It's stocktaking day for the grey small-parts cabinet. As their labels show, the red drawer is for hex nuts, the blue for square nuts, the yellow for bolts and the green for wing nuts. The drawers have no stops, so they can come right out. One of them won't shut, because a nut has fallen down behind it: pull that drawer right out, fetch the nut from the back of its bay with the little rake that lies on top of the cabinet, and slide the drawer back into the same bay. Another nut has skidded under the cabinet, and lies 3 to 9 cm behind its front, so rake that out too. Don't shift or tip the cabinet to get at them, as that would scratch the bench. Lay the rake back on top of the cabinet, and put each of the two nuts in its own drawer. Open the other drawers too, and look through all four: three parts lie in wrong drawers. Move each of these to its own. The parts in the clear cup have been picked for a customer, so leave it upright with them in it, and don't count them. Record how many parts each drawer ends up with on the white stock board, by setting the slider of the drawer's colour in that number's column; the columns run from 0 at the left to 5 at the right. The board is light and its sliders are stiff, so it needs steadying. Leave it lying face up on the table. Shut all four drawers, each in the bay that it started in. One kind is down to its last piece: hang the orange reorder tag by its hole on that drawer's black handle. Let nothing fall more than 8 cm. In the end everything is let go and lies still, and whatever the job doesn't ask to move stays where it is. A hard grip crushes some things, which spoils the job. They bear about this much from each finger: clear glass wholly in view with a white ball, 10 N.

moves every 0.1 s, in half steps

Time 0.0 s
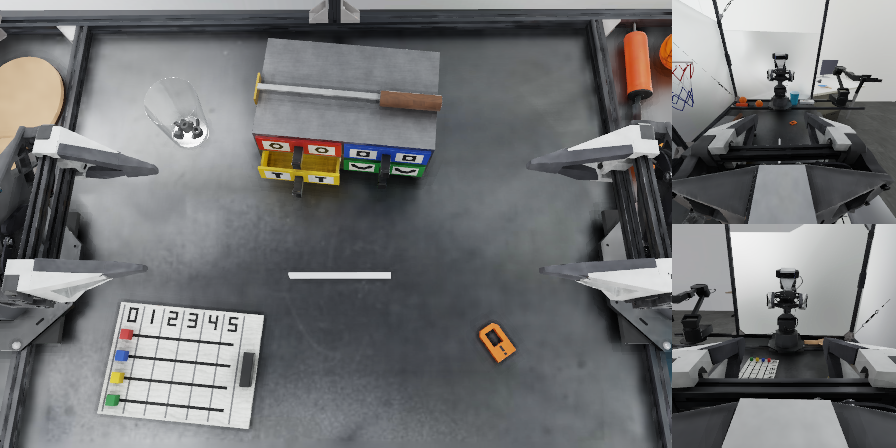C573 R540593280400494499501500400081 L460597280600498499499496400080

L508508499501500517500
L516518498502500532500
L523516499504502540500
L525514498502502542500
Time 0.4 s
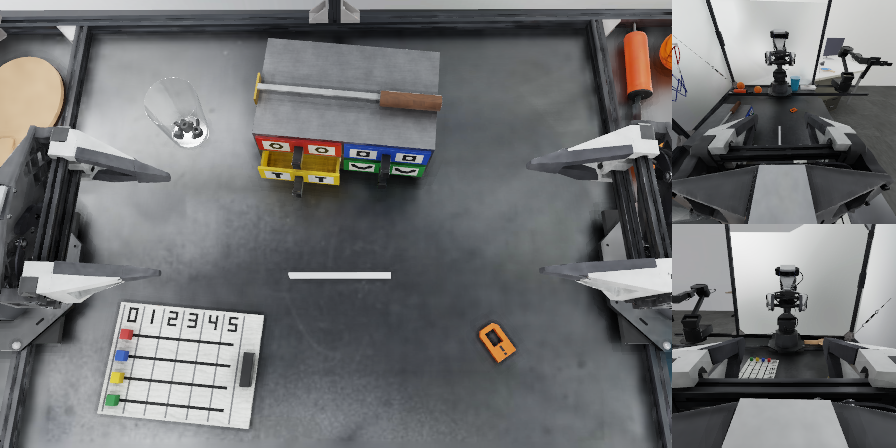C573 R540593280400494499501500400081 L462601280598517498499497400080

L525514498503502544500
L524512501503500544500
L523514503507502543500
L520512502508504540500
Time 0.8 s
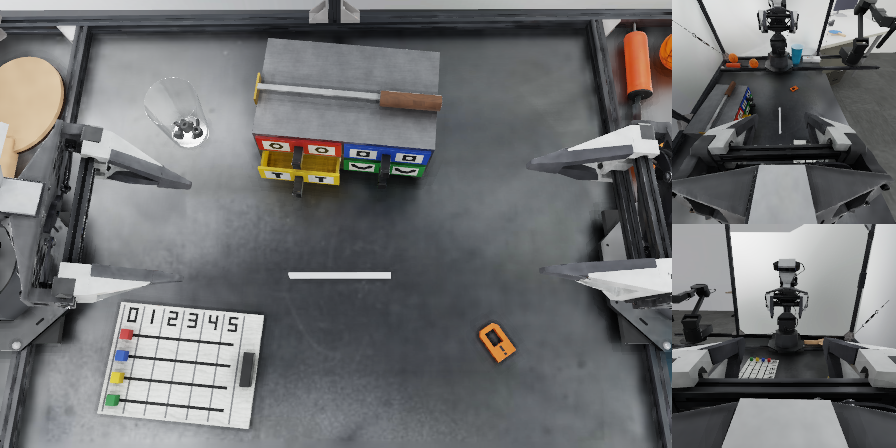C573 R540593280400494499501500400081 L466606280589545498498500400080

L519514505516510532500
L519514505524516527500
L518516508527518523492
L516516506527520523492
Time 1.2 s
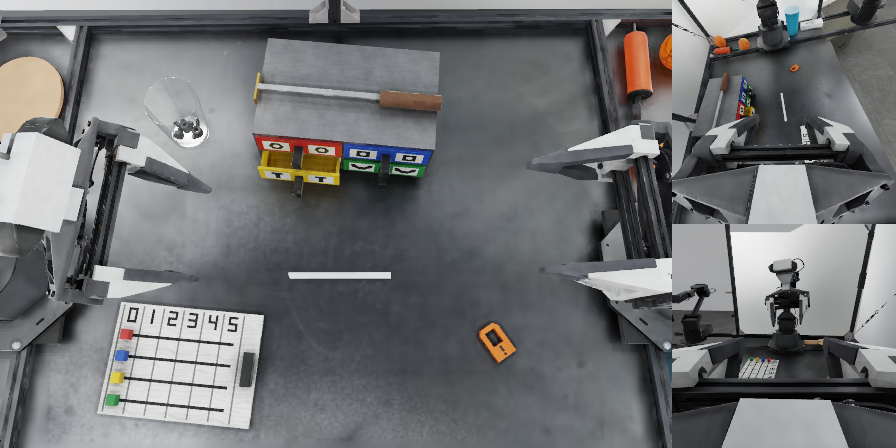C573 R540593280400494499501500400081 L468611280580560498488511401077

L516514506526520522492
L515514509528520521495
L515516509529522523494
L515514509529522523500
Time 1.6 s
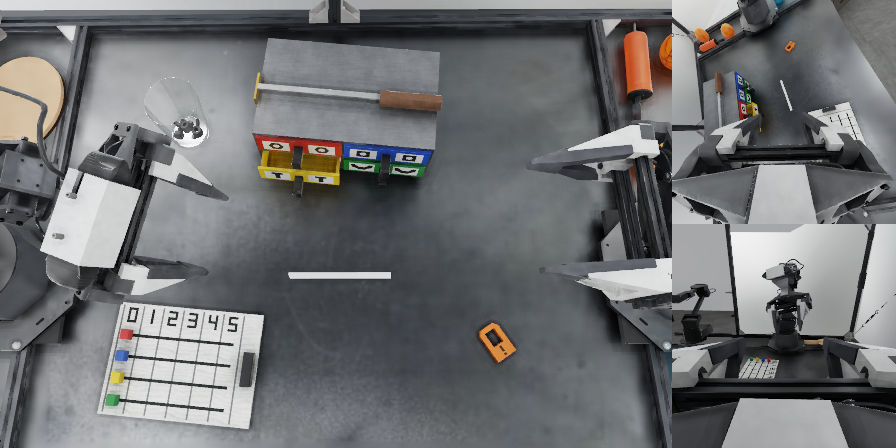C573 R540593280400494499501500400081 L470618282567574499470526408067

L516514508529520523494
L516514506529522523495
L515514505530524520493
L515514505530524520495
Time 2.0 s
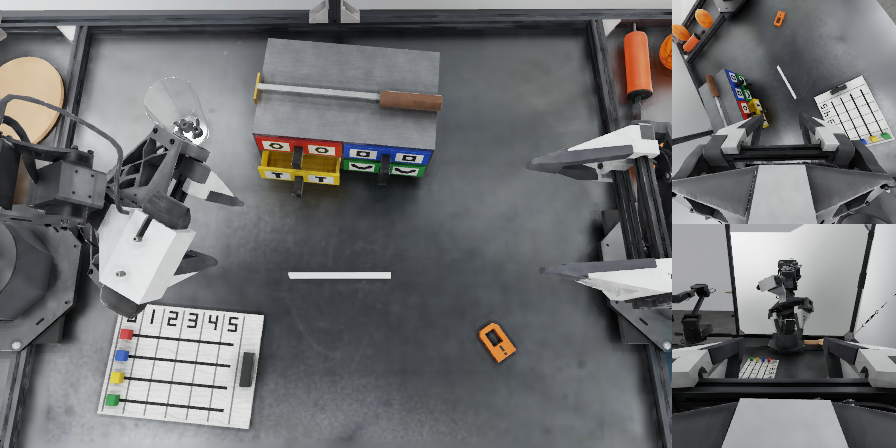C573 R540593280400494499501500400081 L471624284554584505453536419059

L517514504529522523494
L515512505529524523500
L515514505531524522494
L515512505530524520495
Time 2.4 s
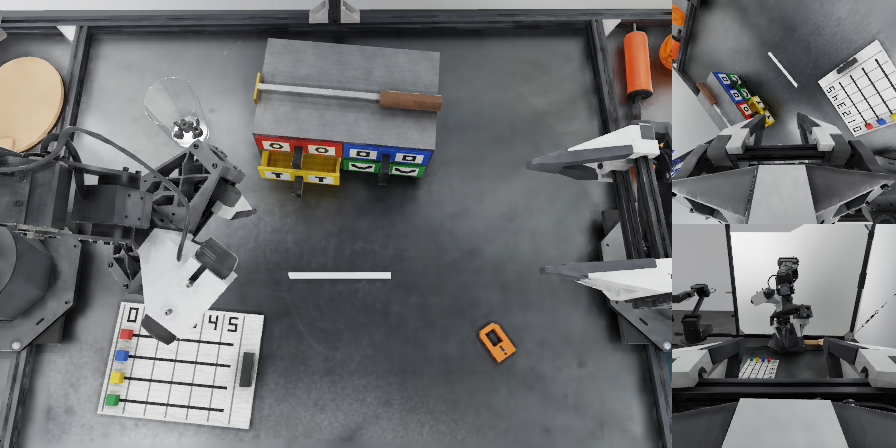C573 R540593280400494499501500400081 L472629286542590513438539432053

L515514505530524520493
L516512508528522521495
L517516510529522523500
L517518510531522522500
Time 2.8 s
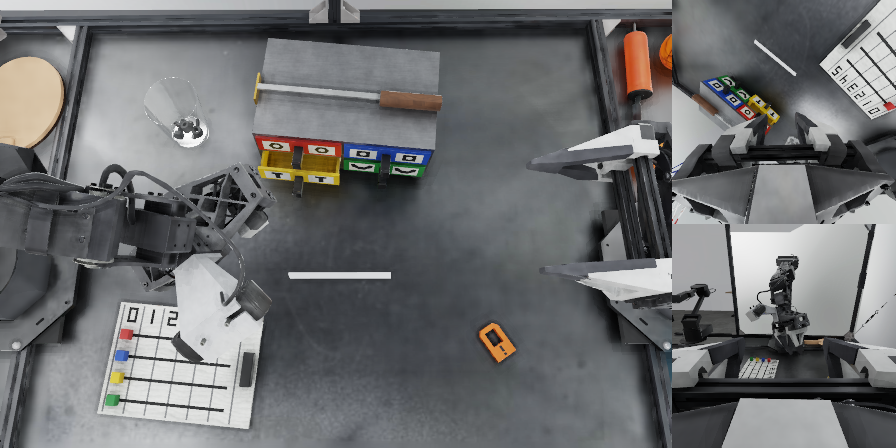C573 R540593280400494499501500400081 L474635288528592526421538451046

L519524514530524520500
L520526516530524520500
L519530520531524522500
L521530519531524522500
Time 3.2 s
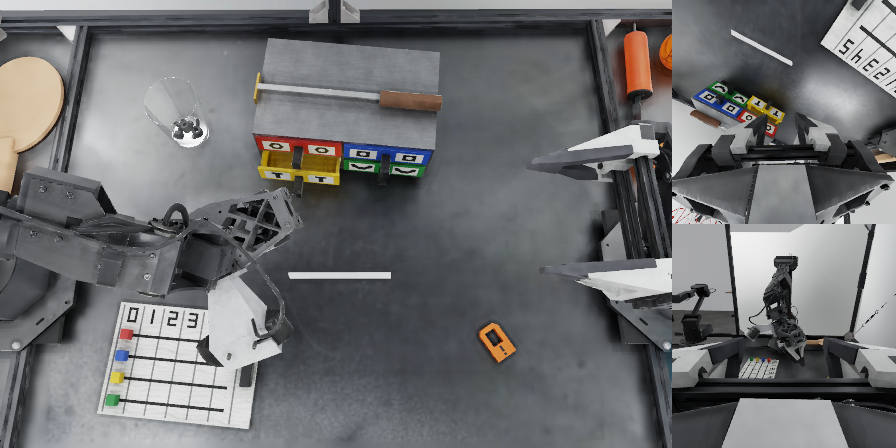C573 R540593280400494499501500400081 L476643292518590539410531470046

L521530519528522521500
L522528521530522520500
L521528524531524522500
L521526524531524522500
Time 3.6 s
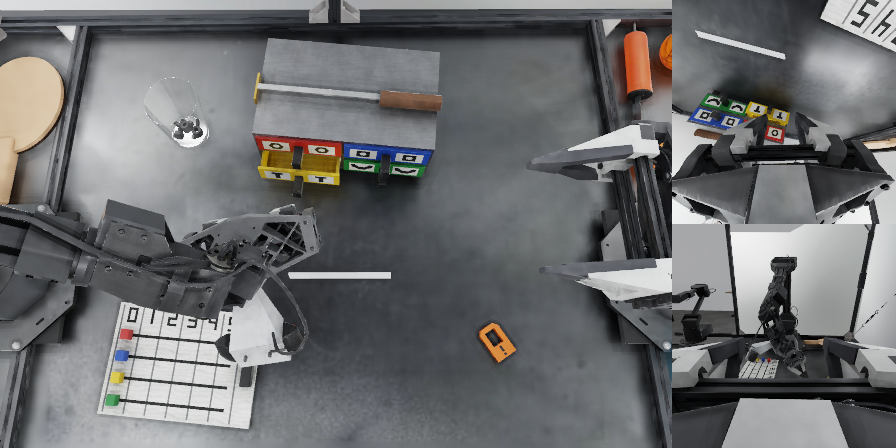C573 R540593280400494499501500400081 L479652296510584553403519488046

L519524520527522519500
L520518516524520516500
L516512513520516511500
L514498507513510505500
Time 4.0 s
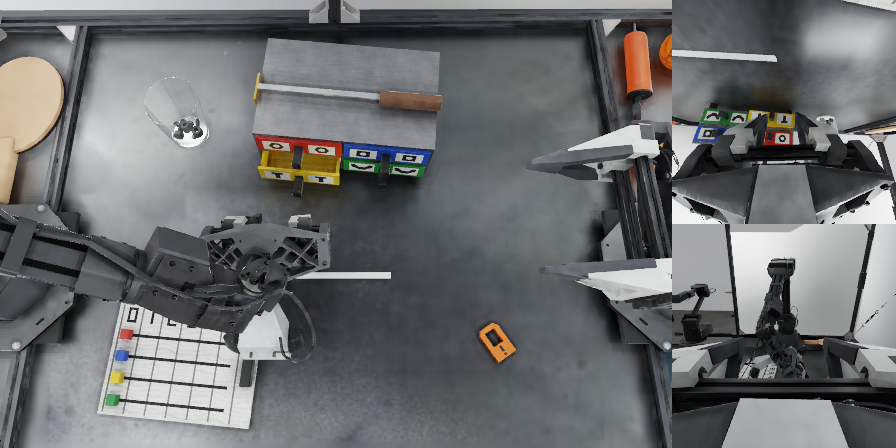C573 R540593280400494499501500400081 L480658299507578562400509499046

L513494505512508504500
L513492505510508502500
L513494505510510504500
L513494505510508502500
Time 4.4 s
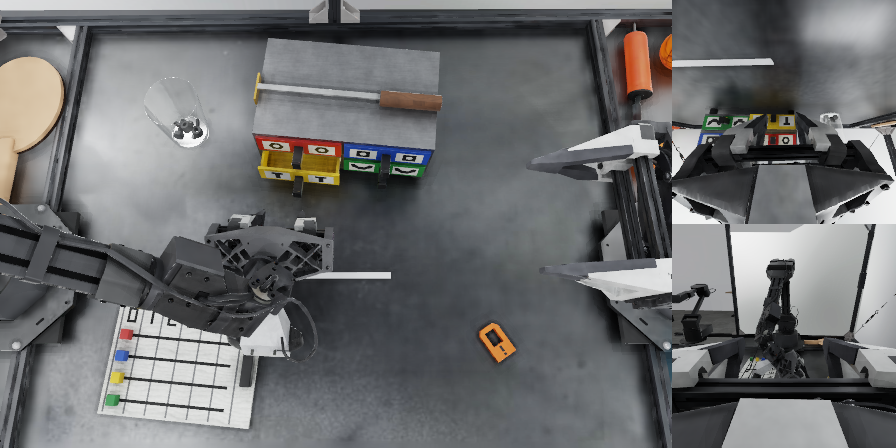C573 R540593280400494499501500400081 L481660301505575566400503505046

L512494504510508502500
L512494504510508502500
L512490502507508501500
L511486500506504500500
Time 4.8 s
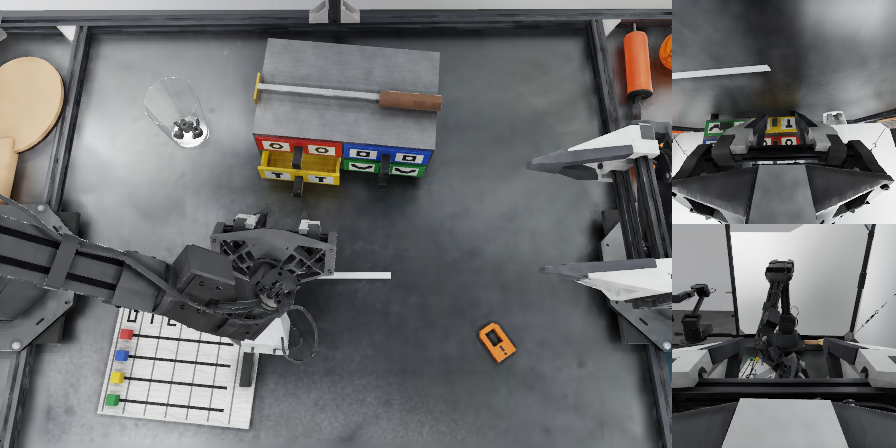C573 R540593280400494499501500400081 L482663302505572569400499509046

L510480498
L509480496
L509480496
L509480496
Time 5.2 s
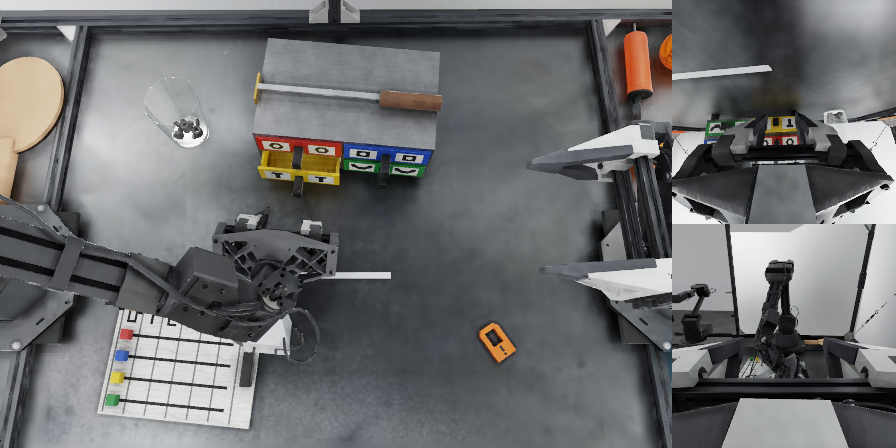C573 R540593280400494499501500400081 L482662302505571570400498509046

L506482498
L504486498
L503486501
L504492498
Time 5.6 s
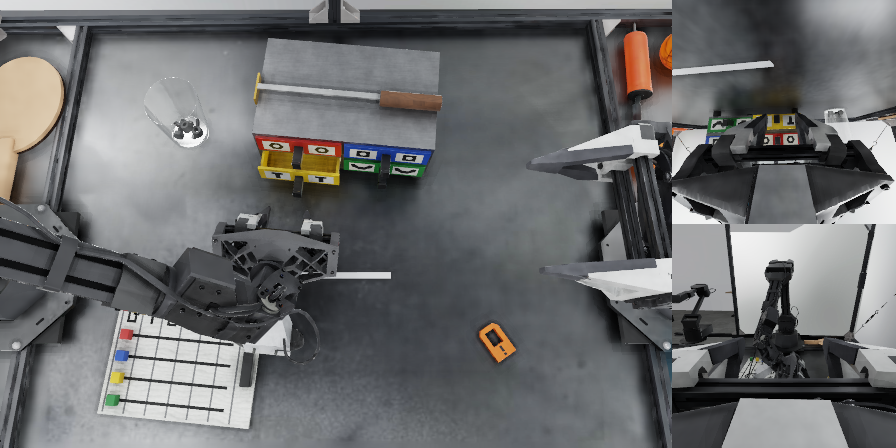C573 R540593280400494499501500400081 L483661302506571571400499509046

L502496499
hold
hold
L510492518499502498500
L516486532
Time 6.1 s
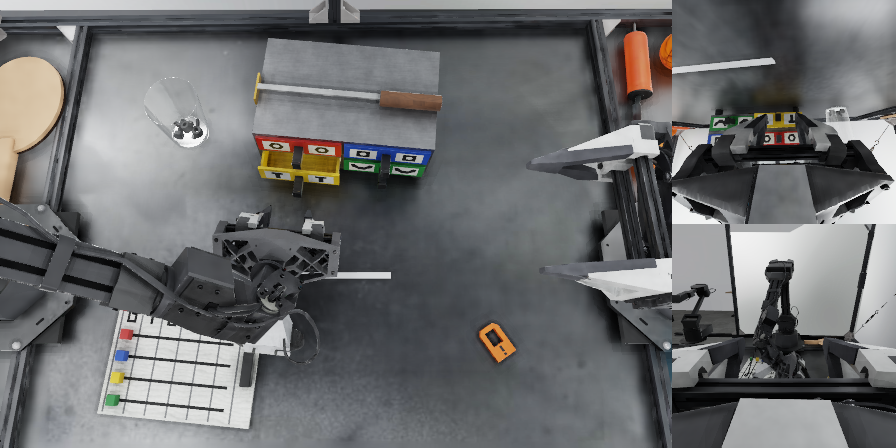C573 R540593280400494499501500400081 L484660302508571570401500511046

L518486542498500494500
L514490544
L509494531
L506502524
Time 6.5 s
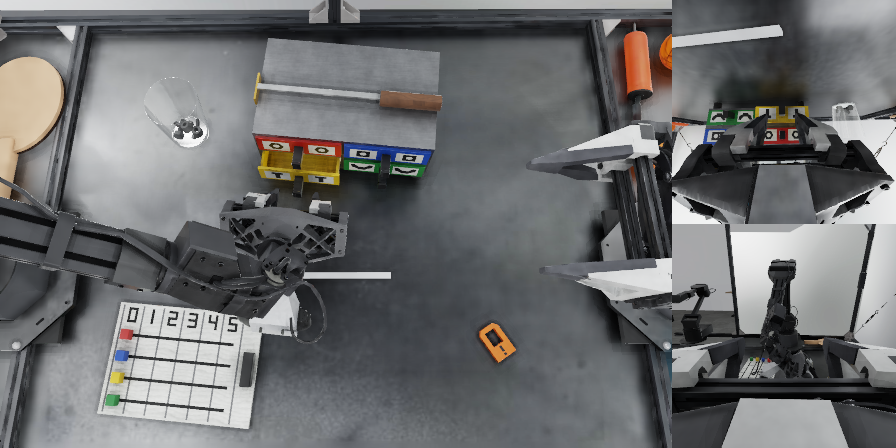C573 R540593280400494499501500400081 L486658308509571570401502511046

L501510519
L501514519
L500518520
L498522522
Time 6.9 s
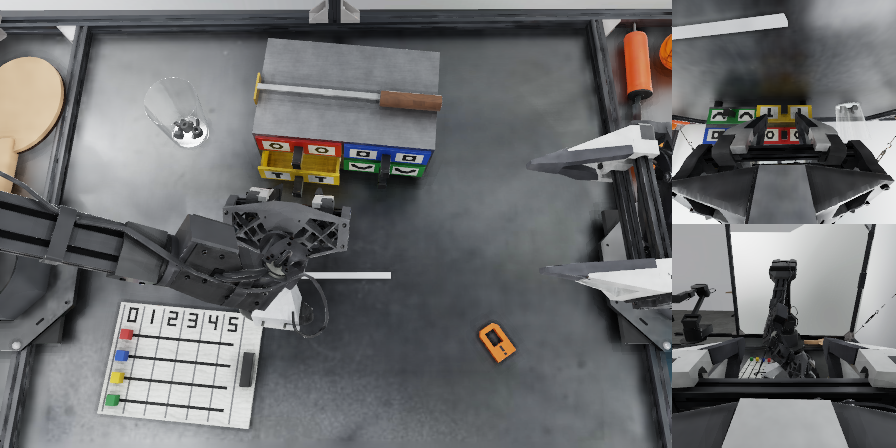C573 R540593280400494499501500400081 L487658310511571570401503512046

L496526521
L495526519
L493520514
L491518510
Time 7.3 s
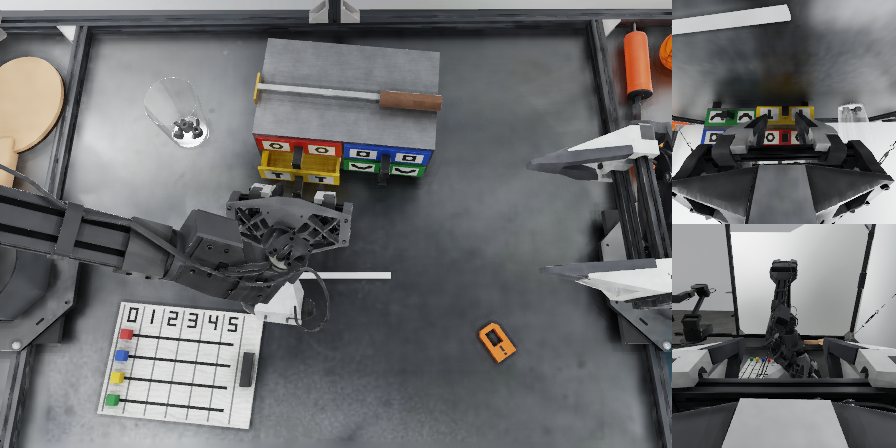C573 R540593280400494499501500400081 L488659311511571570401503512046

L491516510
L491516510
L491516510
L492514508
L493510505
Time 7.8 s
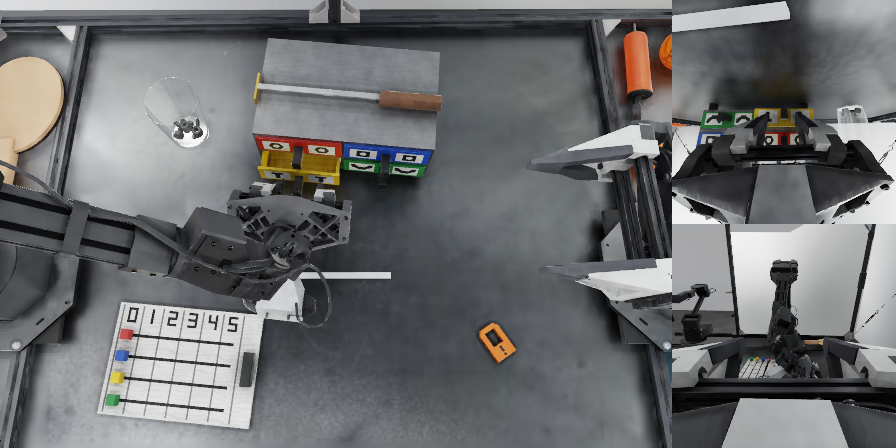C573 R540593280400494499501500400081 L487661312509571570401503511046

L494506502
L496504500
hold
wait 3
L500500500500500500495
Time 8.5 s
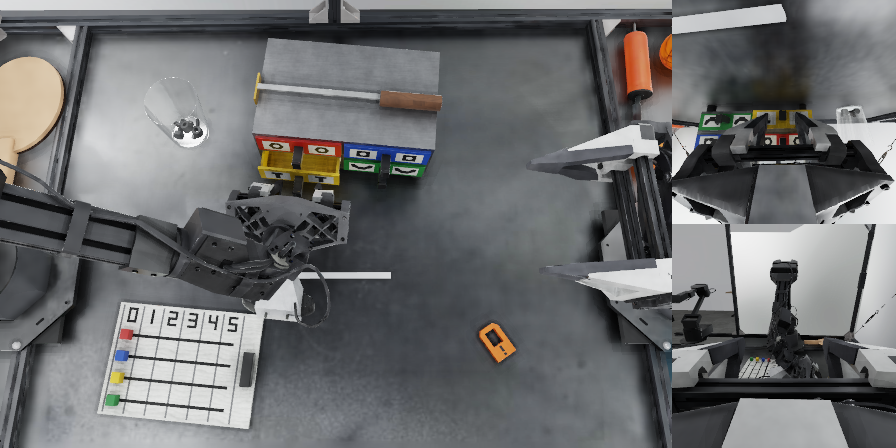C573 R540593280400494499501500400081 L487661312509571570401502510046

L500500500500500500495
L500500500500500500494
L500500500500500500494
L500500500500500500494
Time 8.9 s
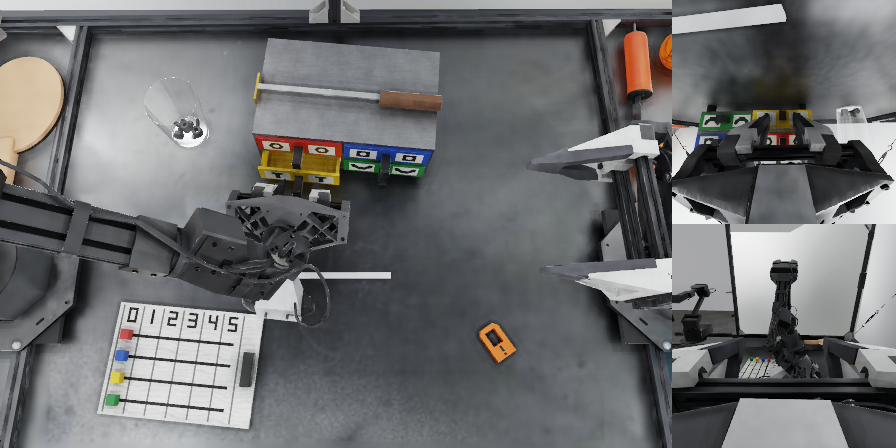C573 R540593280400494499501500400081 L487661312509571570401502510038

L502500499500500500494
L500500500500500500494
L500500500500500500494
L500498500500500500494
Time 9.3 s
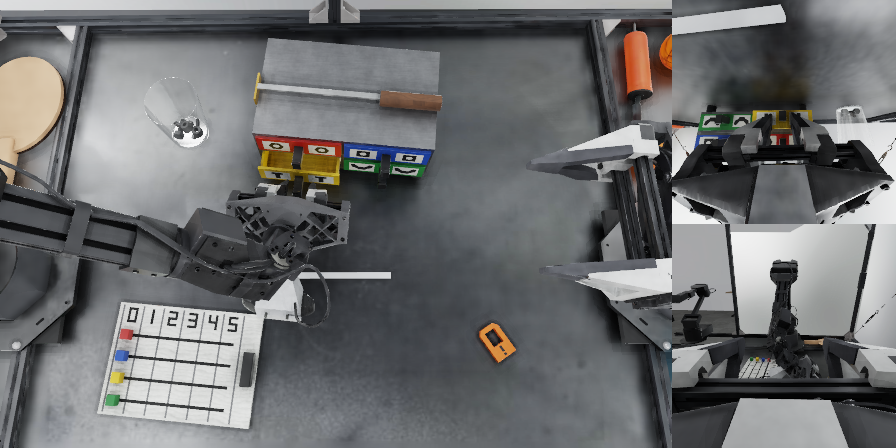C573 R540593280400494499501500400081 L487662312509571570401502510029

L500498500500500500494
L500498500500500500494
L500498500500500500494
L502498499500500500494
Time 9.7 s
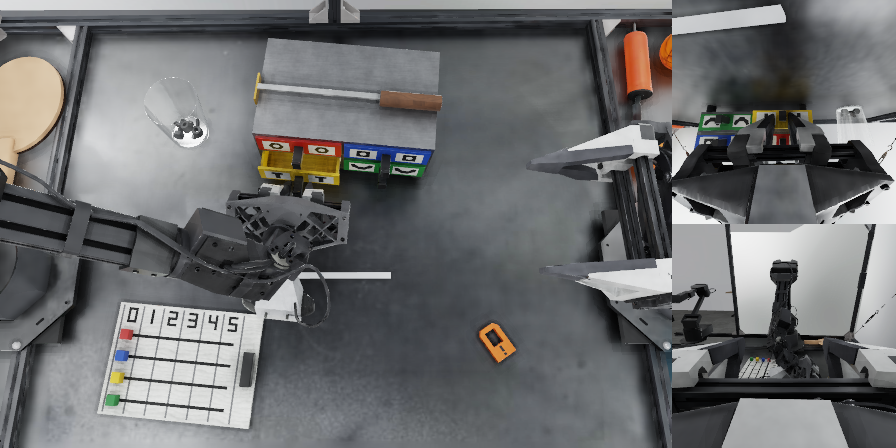C573 R540593280400494499501500400081 L487662312509571570401502510020

L502500499500500500494
L502500499500502500494
L502500499500500500494
L502500499500500500495
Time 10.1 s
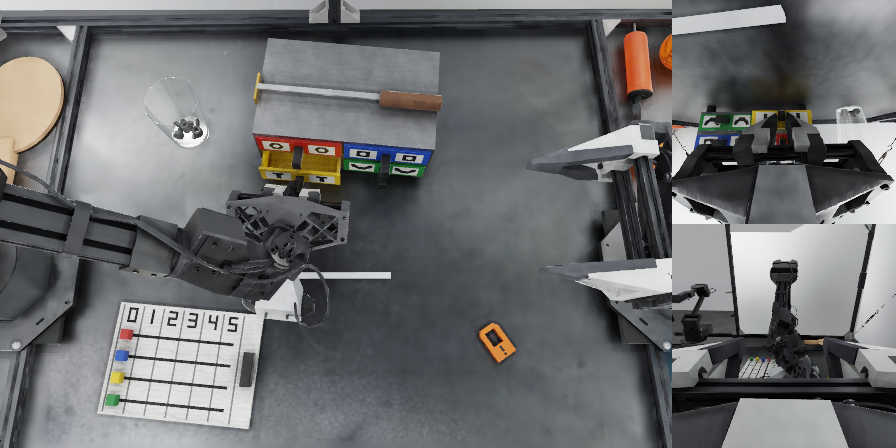C573 R540593280400494499501500400081 L486662312509571570401502510012

L500500500500500500495
L502500499500502500495
L502498499499500498495
L500498500500500500495
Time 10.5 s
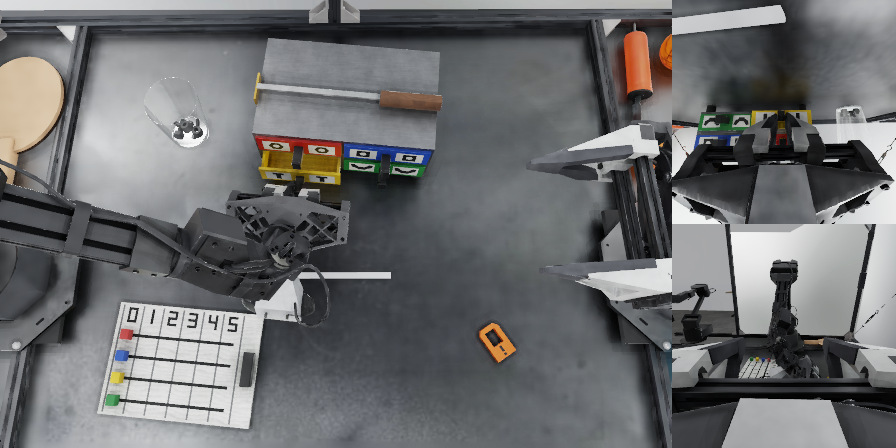C573 R540593280400494499501500400081 L486662312509571570401502510012

L499500487500500500507
L494500474
L492502456
L492502438
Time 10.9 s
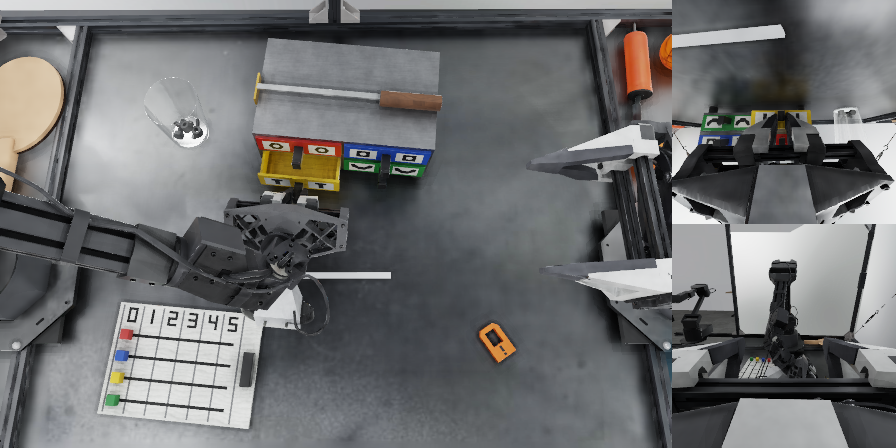C573 R540593280400494499501500400081 L486662309508571570400502510012

L493502436
L493502442
L494500455
L497502471
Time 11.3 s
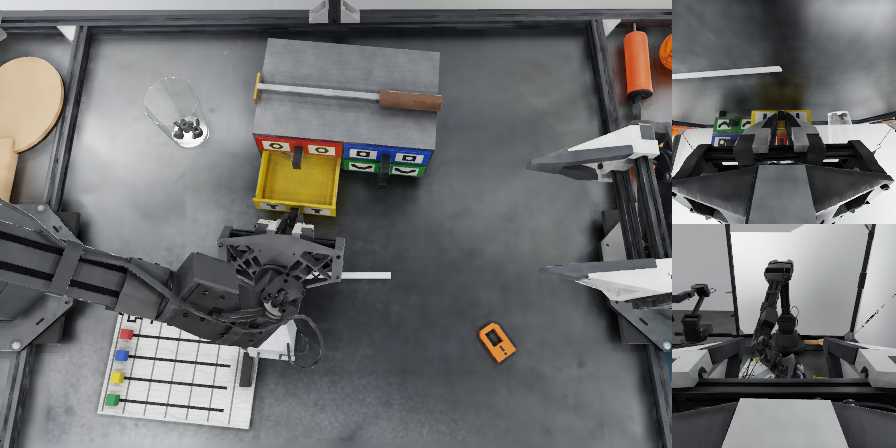C573 R540593280400494499501500400081 L485662300509571570401502511012

L498502475
L499500477
L500500474
L500500474
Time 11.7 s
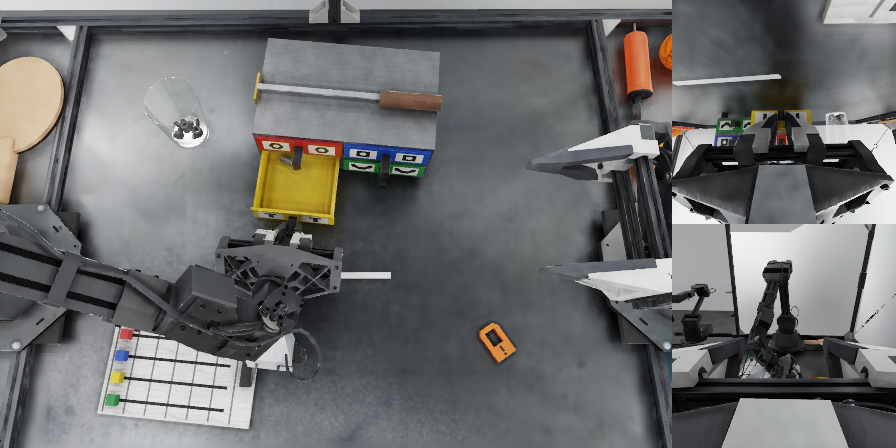C573 R540593280400494499501500400081 L484662297508571570401501510012

L501500476
L501500476
L500500478
L501498482
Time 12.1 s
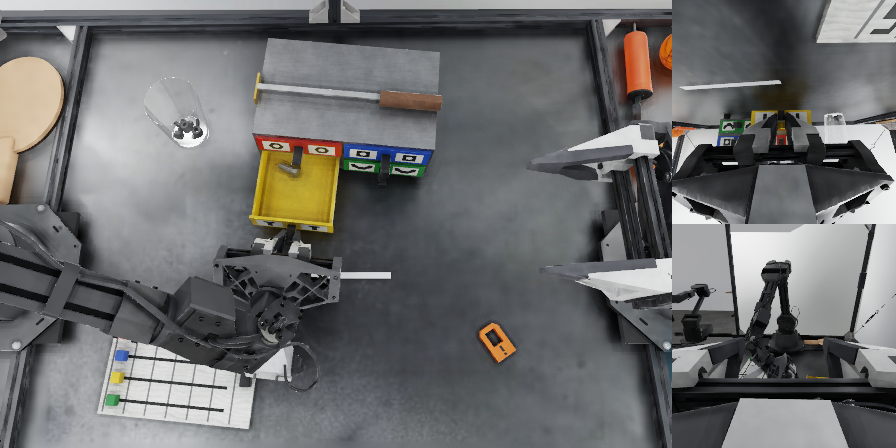C573 R540593280400494499501500400081 L484662294508571570401501510012

L502498490
L503500492
L502498495
L502498495
L502498495
L500500496
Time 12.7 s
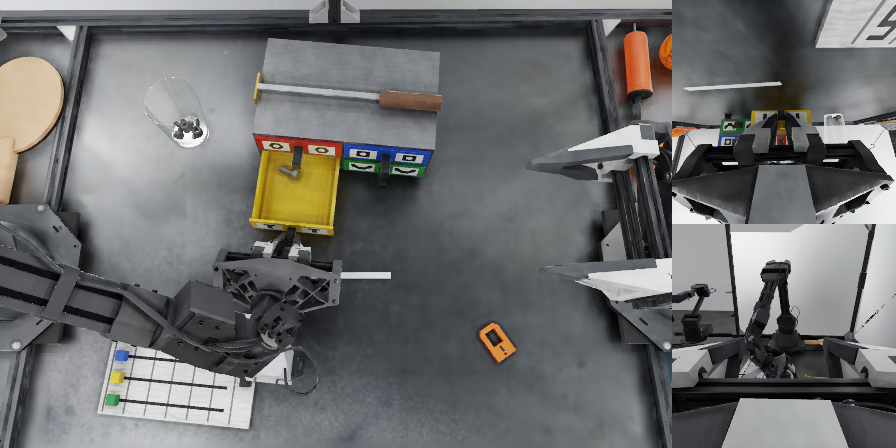C573 R540593280400494499501500400081 L484662293508571570401502510012

hold
hold
hold
L496500486502502499490
L493500473500504500490
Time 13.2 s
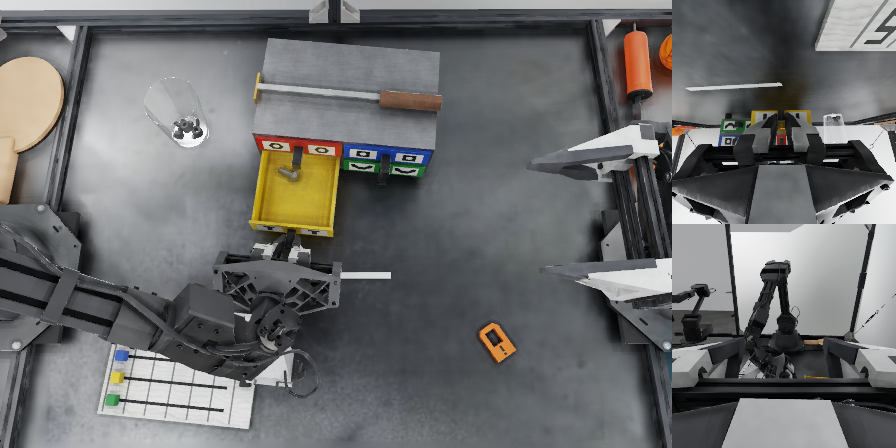C573 R540593280400494499501500400081 L484662292509571570401502510012

L487500447501508502490
L480498430501508502490
L462496429501510502490
L445494436500510500490
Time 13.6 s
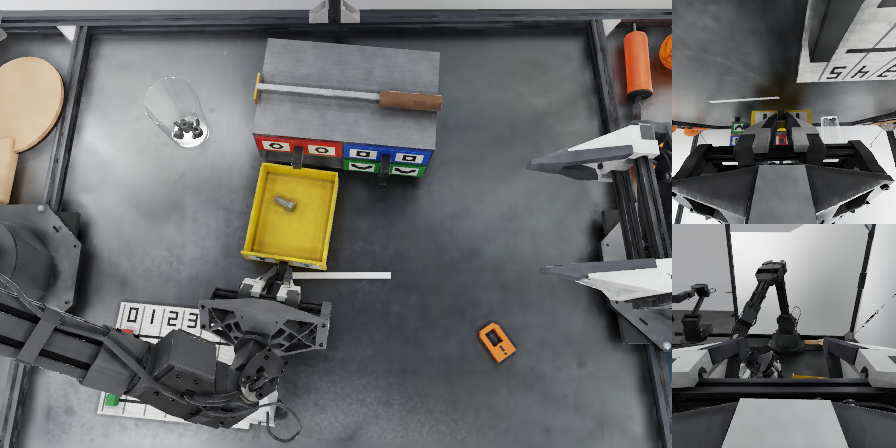C573 R540593280400494499501500400081 L481662282512571570401502515012

L444492458500508500490
L435488479
L422488496
L412488498501502502490
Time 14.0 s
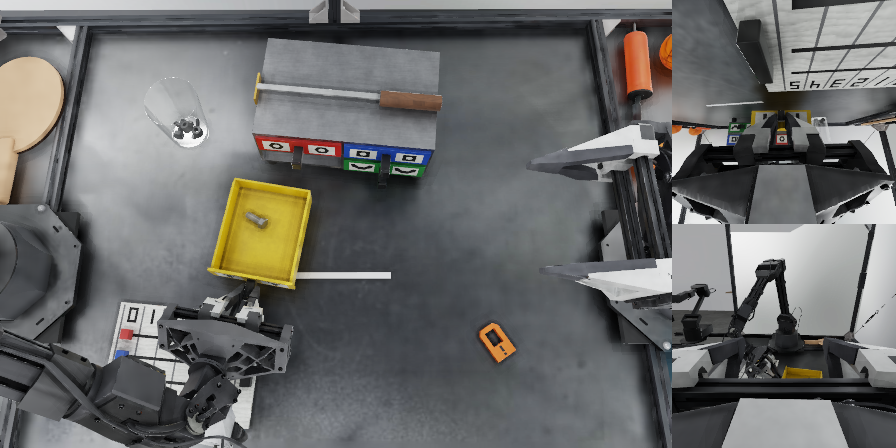C573 R540593280400494499501500400081 L469661275515571569402503518012

L435492501
L436494514501500502490
L428496526500496500490
L416496533500492500490
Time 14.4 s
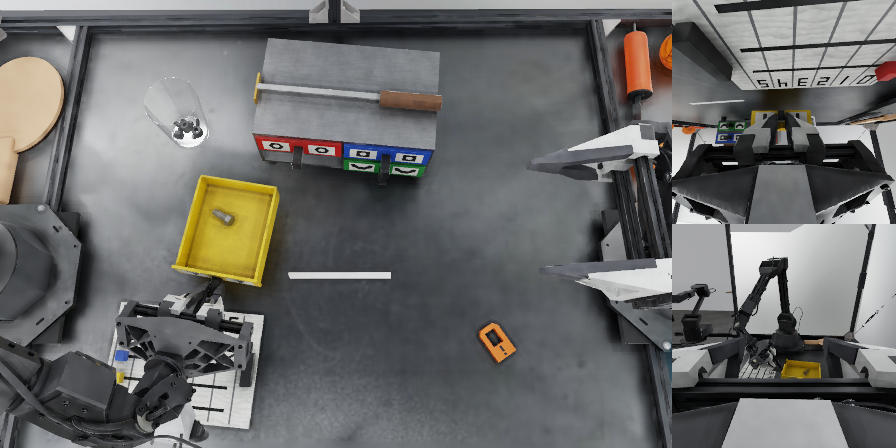C573 R540593280400494499501500400081 L458660277514571569402503517012

L436498522
L455510532502494504490
L468520542502494504490
L472524546501492502490
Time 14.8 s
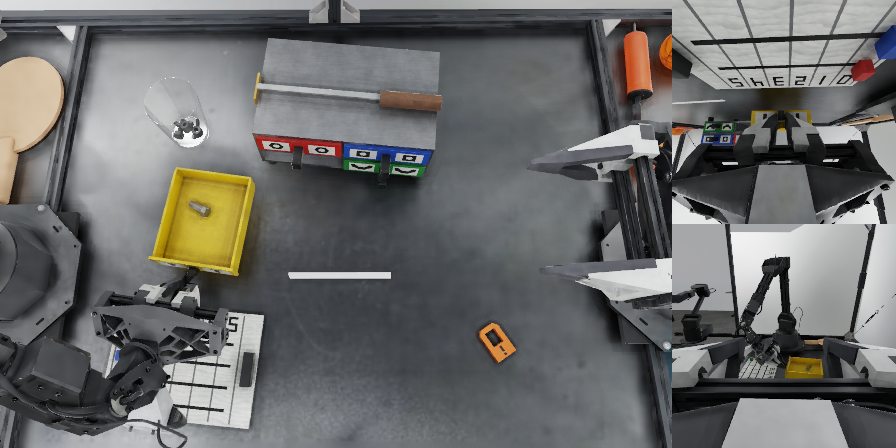C573 R540593280400494499501500400081 L451661281512571569401503514012

L477520544501492502490
L480514536503494501490
L486516528
L488518518
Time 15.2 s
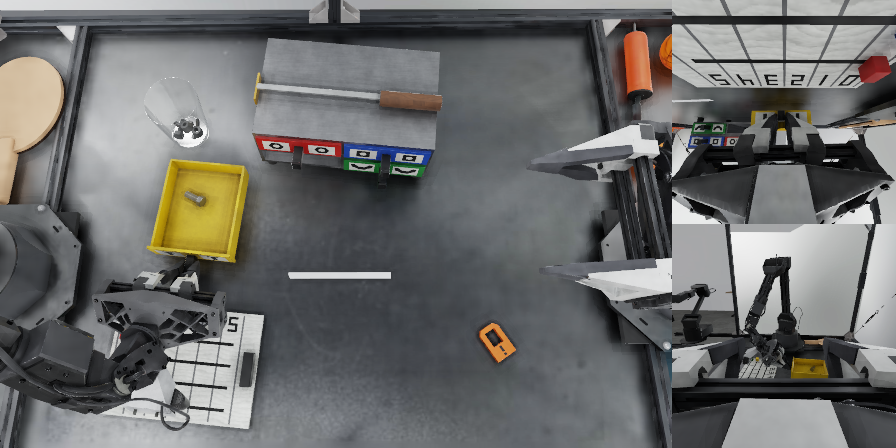C573 R540593280400494499501500400081 L449664284511571569401505511012

L487522516
L487522516502498506490
L489524515502498506490
L487524516502498506490
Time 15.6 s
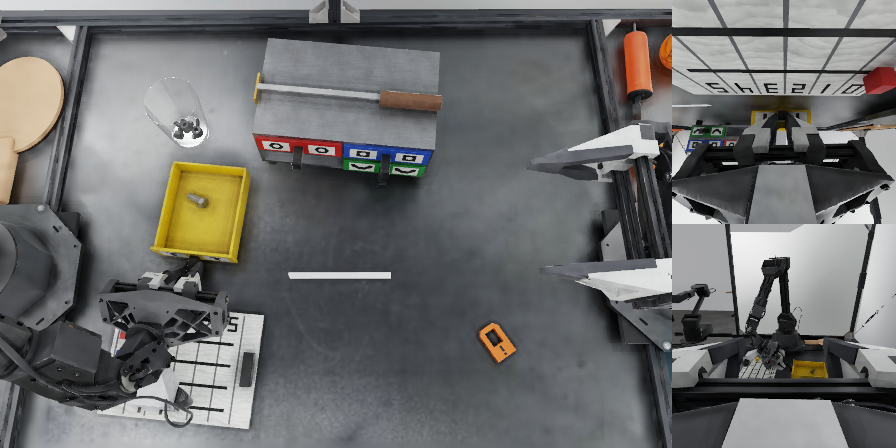C573 R540593280400494499501500400081 L450667285511571569401505511012

L487518516
L487512516504500505490
L485510515504498505490
L485510515502496506490
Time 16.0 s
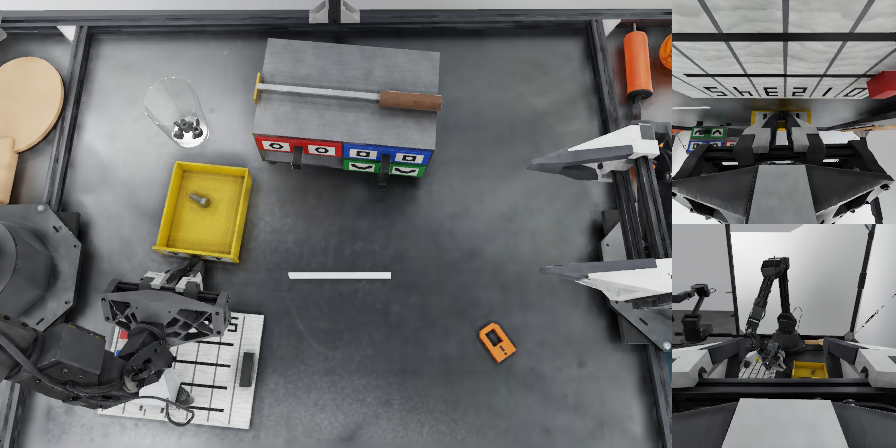C573 R540593280400494499501500400081 L450667285512571570401504512012

L484508513502496506490
L486508512
L488508512
L490506508
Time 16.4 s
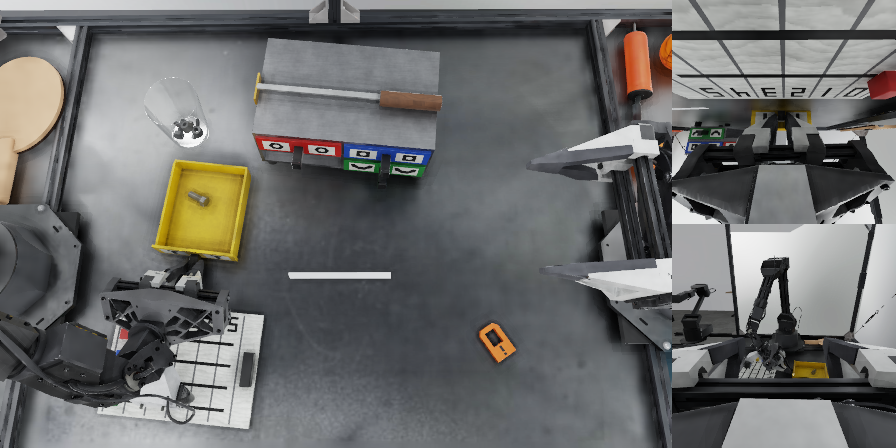C573 R540593280400494499501500400081 L449668286511570570401504512012

L490506508
L492506506
L492504506
L492504506
L492506506
L493504505
L492506506
L492506506
L492504506
L492506506
L492504506
R485516521499508487500 L495504504
R471534545500516474500 L498502501
R474528541499514477500
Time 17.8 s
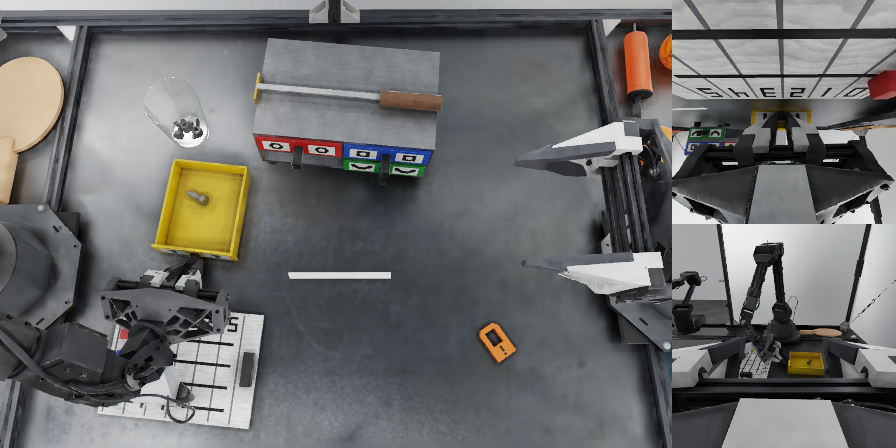C573 R538596282400501502498501400081 L449668286510570571401503512012

R475528549498516475495 L496502502499498503529
R472532553497518471495 L498502501499498503529
R479526543497516477500 L500500500500500500522
R485522541496514480500 L505472485503502501506
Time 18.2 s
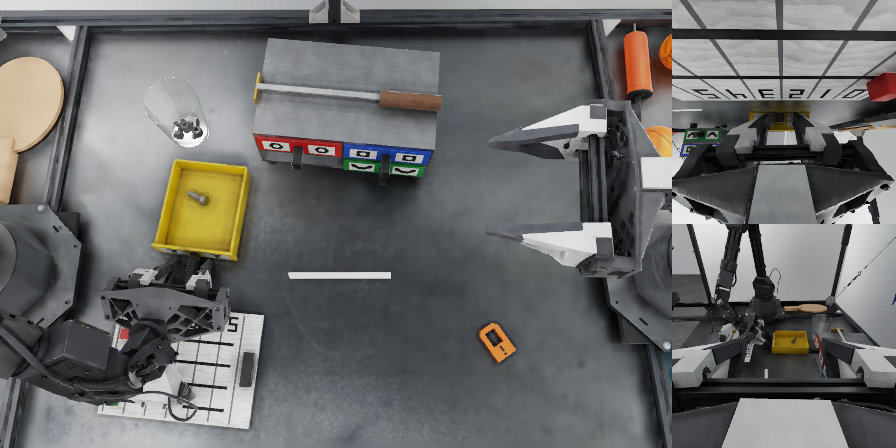C573 R533603290402519512488501401076 L448668286508570571400502509039

R485526543495514478500 L509444470504502500500
R486526549494516476500 L514430462504502498500
R489530552494518476495 L543440467503502497516
R491530551494518476495 L568452480503502497516
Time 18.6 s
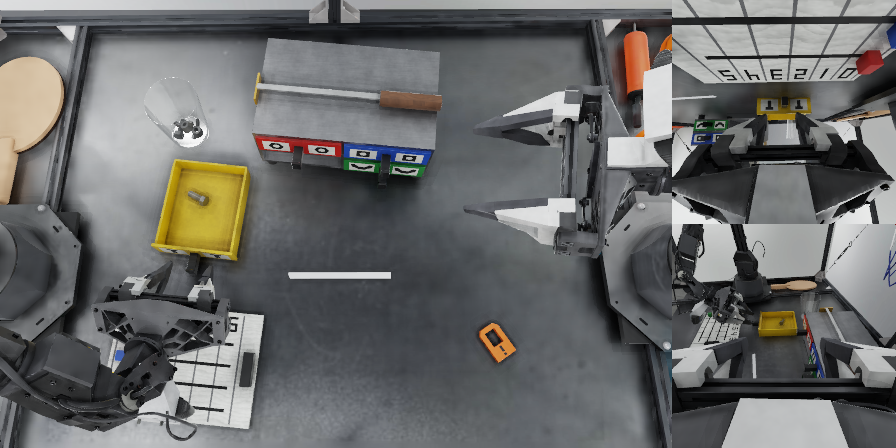C573 R531609297407532517482500402075 L450660283508568573400500510048

R493528551494518476500 L577462487503502497509
R495530550497514473500 L581474497506500498515
R497528549500512474500 L588480498506500498514
R498528548498510475500 L589484500506502498507
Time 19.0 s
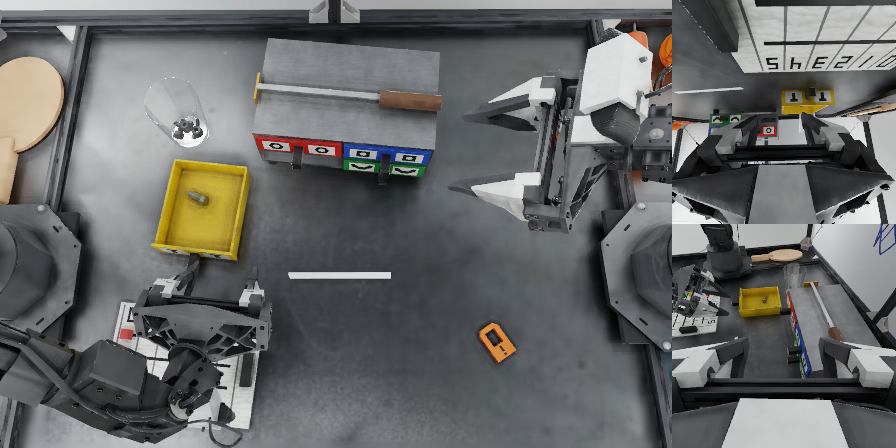C573 R530617306416549524473501404072 L465656281508566575401500510069

R499530544498506475494 L587492501506502498500
R501532543496504474494 L590498502506500498500
R499528539494502474500 L589502500
R499530533490498476500 L587506501505500496500
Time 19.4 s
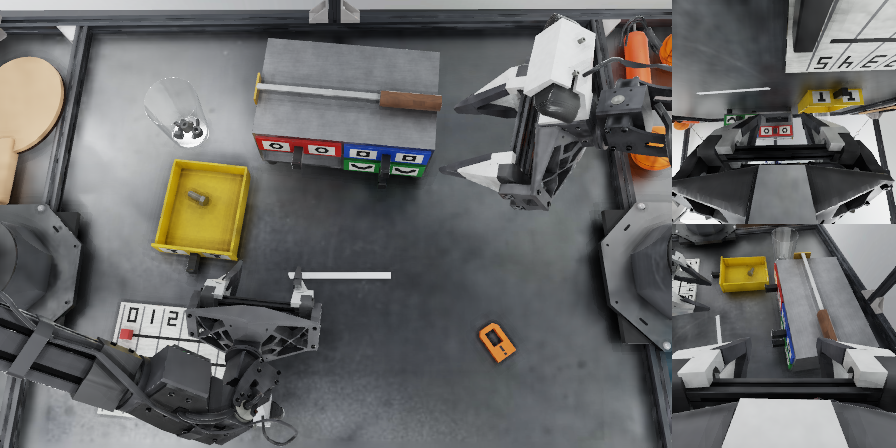C573 R530624312427564524473505404067 L479658282507564577400499510069

R497528529488494477500 L589508500505502496500
R498524527487492479500 L586508499505502496500
R486522540485486485492 L558500500
R476516551485482489492 L532490500
